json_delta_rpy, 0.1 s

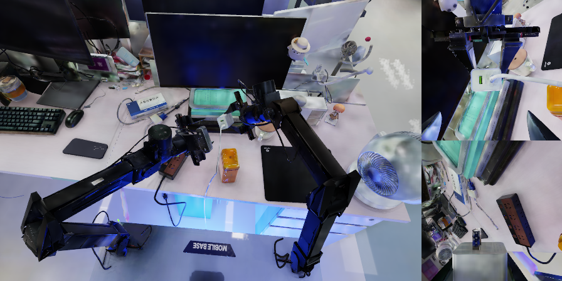R 406 -26 236, 33 64 -69, -60 -42 -68, 43. L 323 46 267, 70 -69 -20, -59 -40 -70, 75. Camera -132 6 877, 57 3 -82, 9 -100 3

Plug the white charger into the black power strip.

{"right": {"position": {"x": 0.2, "y": -0.3, "z": 0.7}, "grip": 0.00}, "left": {"position": {"x": -0.2, "y": -0.4, "z": -1.1}, "rotation": {"roll": 0.1, "pitch": 0.2, "yaw": -0.1}, "grip": 0.85}}
